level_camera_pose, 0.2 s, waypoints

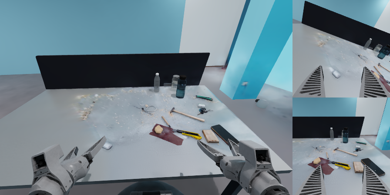R 285 422 334, -1 37 93, 100 0 1, 119. L -239 419 326, -2 37 93, 94 -32 14, 119. Base. Camera 607, 0 51 86, 100 1 0
R571606334499537593600500501119 L440605331498537593594468514119 B500500500

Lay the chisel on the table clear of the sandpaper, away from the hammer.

R571606333499537593600500501119 L440605331499537593594468514119 B510503499
